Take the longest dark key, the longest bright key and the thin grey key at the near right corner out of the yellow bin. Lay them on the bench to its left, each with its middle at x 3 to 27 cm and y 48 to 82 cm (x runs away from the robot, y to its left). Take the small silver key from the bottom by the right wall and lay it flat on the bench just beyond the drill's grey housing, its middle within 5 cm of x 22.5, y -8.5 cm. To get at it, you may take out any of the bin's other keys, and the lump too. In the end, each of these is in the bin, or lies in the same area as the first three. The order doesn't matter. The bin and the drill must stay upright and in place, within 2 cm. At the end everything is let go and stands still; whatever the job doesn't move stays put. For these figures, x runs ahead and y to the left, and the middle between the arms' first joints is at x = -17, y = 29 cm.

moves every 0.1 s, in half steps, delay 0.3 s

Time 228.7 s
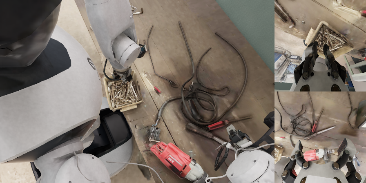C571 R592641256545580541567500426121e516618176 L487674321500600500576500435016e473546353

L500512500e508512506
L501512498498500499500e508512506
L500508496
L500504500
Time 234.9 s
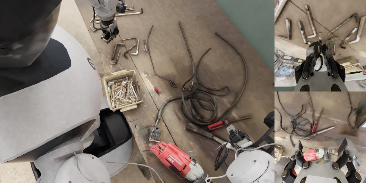C571 R592641256545580541567500426121e516618176 L472682380505600497587494452008e440553395

L501512498
L501512498
L503512499
L501512498
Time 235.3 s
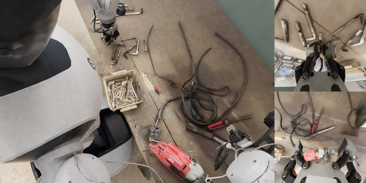C571 R592641256545580541567500426121e516618176 L472686380505600497587494452008e443556397

L503508499
hold
hold
hold
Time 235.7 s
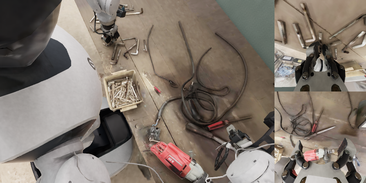C571 R592641256545580541567500426121e516618176 L472688380505600497588494452008e444557397

hold
L500500500500498500514
L500500500500498500507
L500500500500500500505
hold
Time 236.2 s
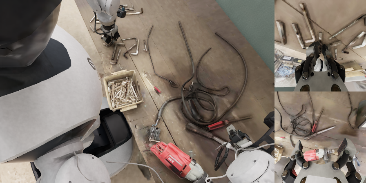C571 R592641256545580541567500426121e516618176 L472689380505600497588494452009e444558397

hold
hold
hold
L500470500
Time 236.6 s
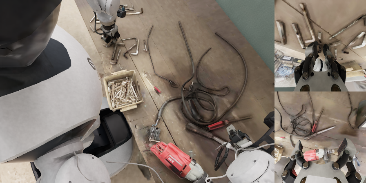C571 R592641256545580541567500426121e516618176 L472689380505600497588494452015e443556397

L500442500
L504412491501504498500
L505396483500510500500
L510424461499522502500
L515458443499532502500e500478478
L509482452499524502500e510494491
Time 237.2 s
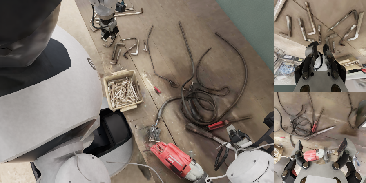C571 R592641256545580541567500426121e516618176 L472673377503600495586495450015e438549393

L510494450499524502500
L508502438498532504500
L505502450498526504500
L503502450498524506500
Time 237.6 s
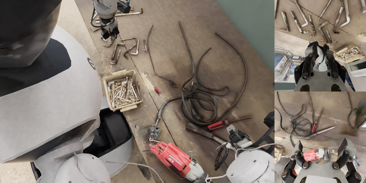C571 R592641256545580541567500426121e516618176 L474668368502600495576495435015e437544388

L506502438498532506500
L506502453498524504500e532508491
L507502451497524503500e532510491
L509502437497532503500
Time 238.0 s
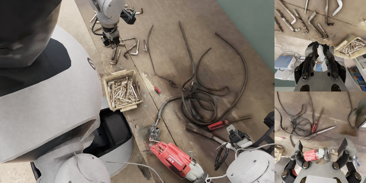C571 R592641256545580541567500426121e516618176 L476668357497600493561496421015e445544385

L507502451498524504500
L507502451498524504500
L510502439498532504500
L507502451497526503500
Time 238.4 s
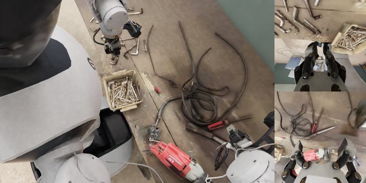C571 R592641256545580541567500426121e516618176 L477668347494600492546496412015e453545381

L507502451497524503500e534512481
L510502439498530504500
L507500451498524504500
L507502451498526504500
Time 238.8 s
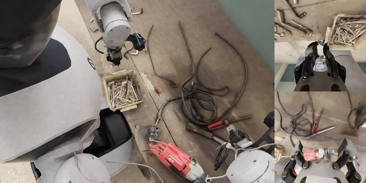C571 R592641256545580541567500426121e516618176 L479668339490599492532496405015e460546376

L510502439497532503500
L507502451497524503500
L507502451498524504500
L511502437498530504500e537520463
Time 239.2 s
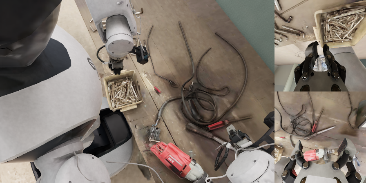C571 R592641256545580541567500426121e516618176 L481668327486599493510494401015e468548369

L508502449497524501500e527518476
L506504455497520503500
L506506455498524504500
L506506453498524504500
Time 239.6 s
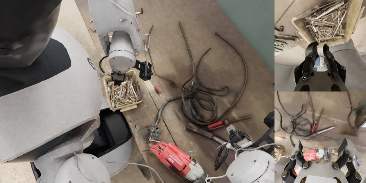C571 R592641256545580541567500426121e516618176 L483669318483598495494494400015e473550362

L503504471499514502500
L501514483500508500500
L498520488500506500500
L496522490e516524498
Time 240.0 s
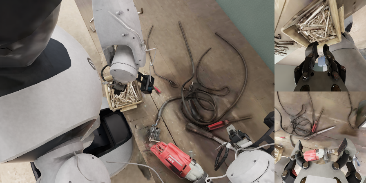C571 R592641256545580541567500426121e516618176 L484669310480598496480492402015e477552356

L499518493499504502500e514522503
L497514492
L498512495
L497512497500504500500
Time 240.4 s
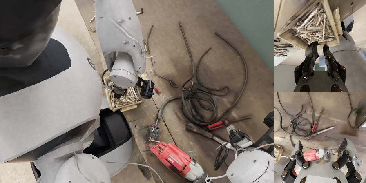C571 R592641256545580541567500426121e516618176 L484673308480598497476492403015e480555354

L499512497
L499512497
L499510497
L498506499e506512507
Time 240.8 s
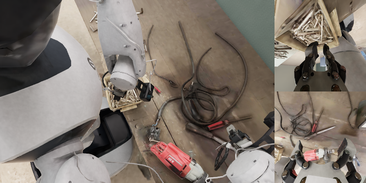C571 R592641256545580541567500426121e516618176 L484675306479598497474491404015e482558353

Le503508508
hold
hold
hold
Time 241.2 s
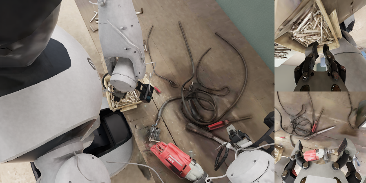C571 R592641256545580541567500426121e516618176 L484676306479598497474491404015e483559353

L498504499
L498508499
L496512498
L498510499
L497510501
L499510502
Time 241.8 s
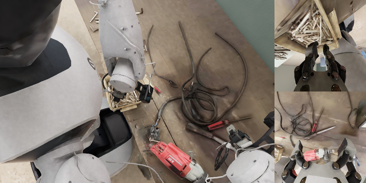C571 R592641256545580541567500426121e516618176 L483677306479598496474491404015e483560353

L499510502e506518511
L499512502e507520514
L496512498
L498510499
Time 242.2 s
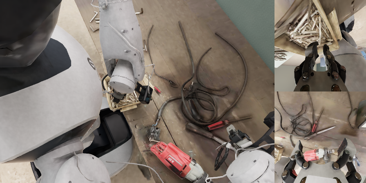C571 R592641256545580541567500426121e516618176 L483679306479598497474492404015e484562353

L499510502
L498512504
L498512504
L499508502
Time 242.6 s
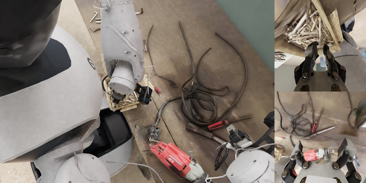C571 R592641256545580541567500426121e516618176 L482681305479598496474491404015e485565354

hold
hold
hold
hold
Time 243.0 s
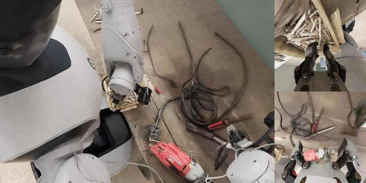C571 R592641256545580541567500426121e516618176 L482682305479598496474491404015e486566354

L501500503500502500485
L501500503500502500485
L500500500500500500494
hold
hold
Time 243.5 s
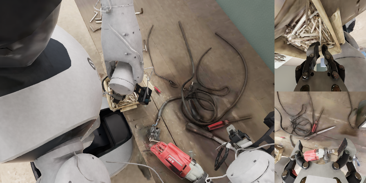C571 R592641256545580541567500426121e516618176 L482683306479598497473491404003e485566354

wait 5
L502492501492500503498
L503482503486500507498
L505476504481500509498
L506476502482500508498
L507476503482498508498
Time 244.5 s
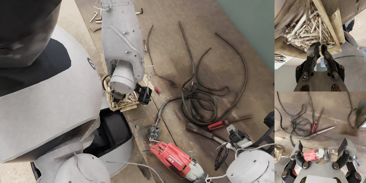C571 R592641256545580541567500426121e516618176 L482681306476597492474486405003e484565357

L506476502482498508498
L507476505480498507498
L507476503480498507498
L507476503478498506498
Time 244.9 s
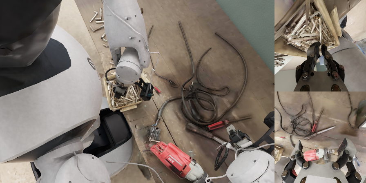C571 R592641256545580541567500426121e516618176 L483677307471593480475472407003e481564365

L506478502478498506498e479514550
L505478504478498506498e477518551
L505478504478496506498
L505476504476496505498
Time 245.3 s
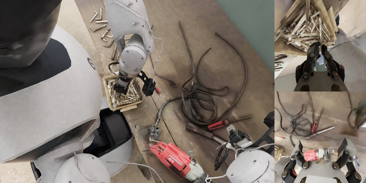C571 R592641256545580541567500426121e516618176 L484674309467589468477460412003e478565372

L506476507474496505498
L506476507472494504498
L506478507472494504498
L504478506472492504498
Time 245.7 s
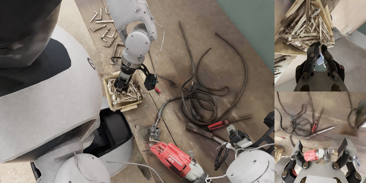C571 R592641256545580541567500426121e516618176 L485670311465580452480443420003e473568383

L506478507472492504498
L505476509472492504498
L505476509472490504498e463536543
L503476503476488505498e465530538
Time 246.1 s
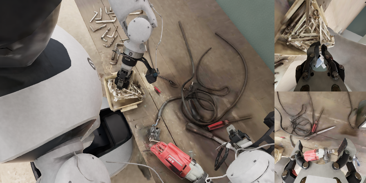C571 R592641256545580541567500426121e516618176 L486667313465569436485429431003e467573391

L503472499481490505498
L499466491486488503498
L497466490488484502498
L489464485491480501498
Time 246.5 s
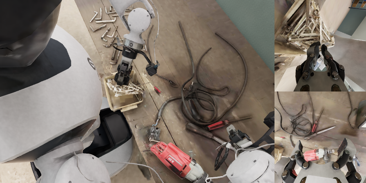C571 R592641256545580541567500426121e516618176 L486664316468557425493419441003e460577398

L483466484493478501498
L486474488494488500498
L494484493
L502492496
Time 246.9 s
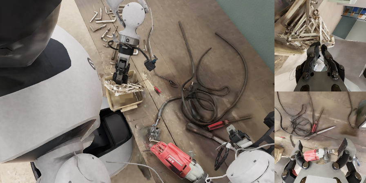C571 R592641256545580541567500426121e516618176 L484659314478553418502417445003e454577401

L502492496
L502492496
L502492496
L502492496
L502494496
L501496498
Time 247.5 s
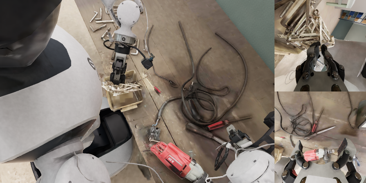C571 R592641256545580541567500426121e516618176 L483658313480553417503416446003e451576403

hold
hold
hold
L495482496500484500498
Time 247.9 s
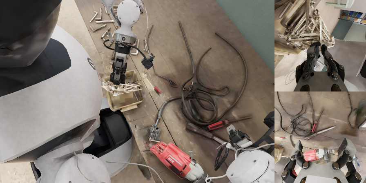C571 R592641256545580541567500426121e516618176 L483657313480552417502416446003e450576403

L490466492500468500498
L493456501497464501498
L500456511495468502498
L513464527496468500498
L515470538496470498498
L511484557498472499498e396536516
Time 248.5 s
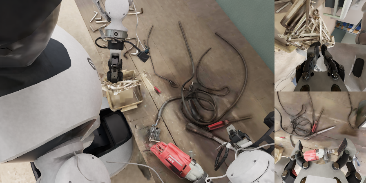C571 R592641256545580541567500426121e516618176 L482649313499550414515415450003e436576407

L507494568500474500498e392546510
L504500549500482500498
L504500549500482500498
L502500564499480502498
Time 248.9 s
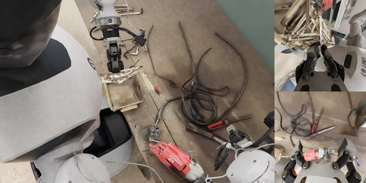C571 R592641256545580541567500426121e516618176 L483645321514549414523414454003e420579410

L507500552500482500498
L508500553500482500498
L504502564500480500498
L506502554500482500498
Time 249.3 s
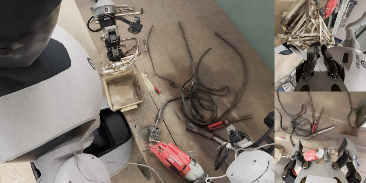C571 R592641256545580541567500426121e516618176 L484645333527549417529414458003e402588409

L507500552500482500498
L504500564499480502498
L510500556500480500498
L508498555500480500498
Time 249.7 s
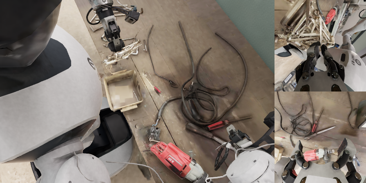C571 R592641256545580541567500426121e516618176 L484645343535549421534414462003e391595405

L504498564500480500498
L505500556500482500498e475506483
L506502554500482500498e478500485
L502502564499480502498
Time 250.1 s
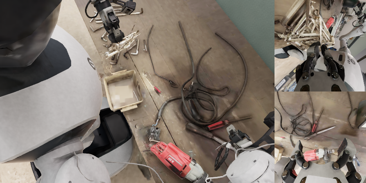C571 R592641256545580541567500426121e516618176 L485645353545549425539414467003e384600401

L503504555502482501498
L505504556500482500498
L504506564499482502498
L504508554499486502498
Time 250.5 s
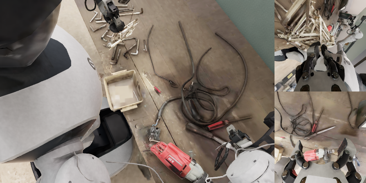C571 R592641256545580541567500426121e516618176 L486645365556549433543414472003e379603397

L504512549500488500498
L502518557500486500498
L503528566501486503498
L503532562501488503498e509482510
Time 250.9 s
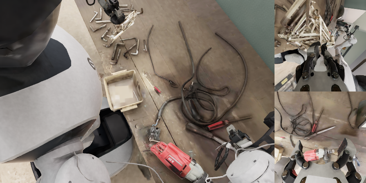C571 R592641256545580541567500426121e516618176 L486645375562548438545414477003e377604396

L502534559499490502498e514478514
L502534559499490502498
L502534559499492502498
L502534557499492502498
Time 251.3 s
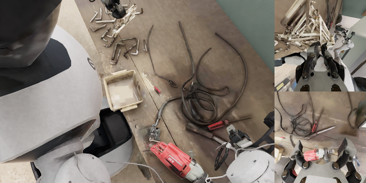C571 R592641256545580541567500426121e516618176 L487651387567549444546414481003e378603397

L502534557501490503498
L504534558501490503498
L505532556501492503498
L504532554501492503498
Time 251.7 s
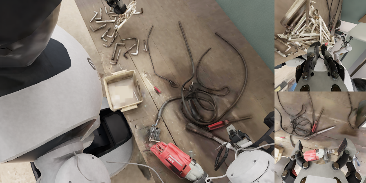C571 R592641256545580541567500426121e516618176 L487656397570549447548414483003e381600399

L510532528508494512498
L516534502515498521498
L525526482515506526498
L529518482514510529498
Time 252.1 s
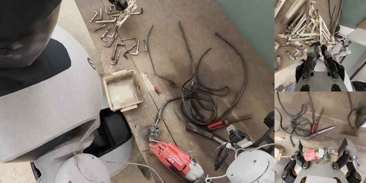C571 R592641256545580541567500426121e516618176 L489663408571552454552416485003e387597403

L528518485513512531498
L527520487510512532498
L525524491510510532498
L521530491512508535498
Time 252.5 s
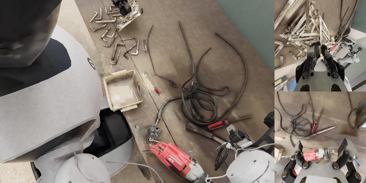C571 R592641256545580541567500426121e516618176 L493667404556570456567430474003e397592407

L518532492513506536498
L518534494515504532498e582488506
L515534495516504530498e575496501
L515536495516502530498
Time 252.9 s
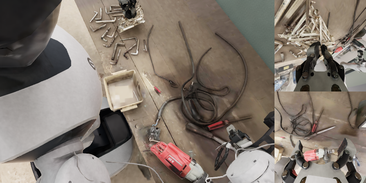C571 R592641256545580541567500426121e516618176 L499671402535584458580450466003e414586410

L512534498516502528498
L506530500516500524498
L504526502514500519498
L501516503508500512498
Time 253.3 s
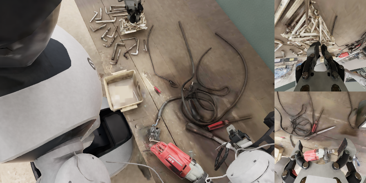C571 R592641256545580541567500426121e516618176 L503677399517593466587470461003e428584410

L500514504507500509498
L500514506507500509498
L500514504509500510498
L500514506509500510498
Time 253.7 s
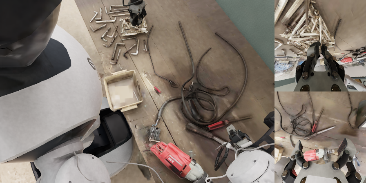C571 R592641256545580541567500426121e516618176 L505680398508596472589480459003e437583409

L498514506509500510498e536486487
L498514506509500510498e537484485
L497510507508500507498
L497506512505500504498
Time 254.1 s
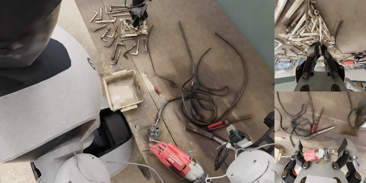C571 R592641256545580541567500426121e516618176 L506682398503597475590487459003e442583408

L495504511
L496504509
L496504509
L496504509
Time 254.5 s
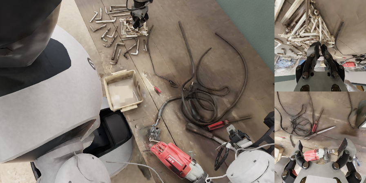C571 R592641256545580541567500426121e516618176 L506683397501597477590489458003e445581406

L494502508
L495502507
L498502504
hold
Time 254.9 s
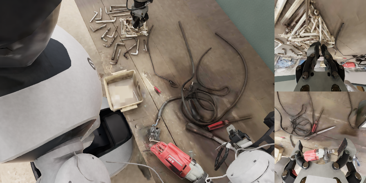C571 R592641256545580541567500426121e516618176 L506683398500598478590490458003e446581406

hold
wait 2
R477508514496492500460 L500500500502500501514
R456514529490484503460 L500500500502500501510
R441520538488480504460 L498480499500500500507
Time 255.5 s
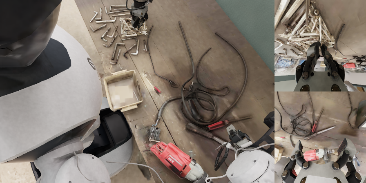C571 R592641256545580541567500426121e516619176 L505683398500598478590491458003e446581406

R439516542488480502460e510482502 L499460497
R442516541489480500460e512478503 L500452500e492462494
R444516536487480499460 L497444501e490456492
R441518538487480501465 L497438503
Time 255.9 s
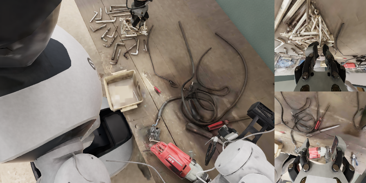C571 R582644264538583540575497434063e517619177 L506679398500598479590491458012e445579406

R437518543488478502479 L498434504
R439516544488478502492e527484520 L497436512
R439516542487480501500e529466518 L497436518
R443514539487480501500 L497438523e491458485
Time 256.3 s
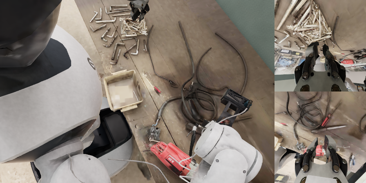C571 R570648271532587537584492446014e521617180 L505667399500598479590491458012e442571404

R441514538487478501500 L498444525e494458482
R438516540487478501500 L496450531
R440516540487478501500 L496454531
R440516540487478501500 L497474518
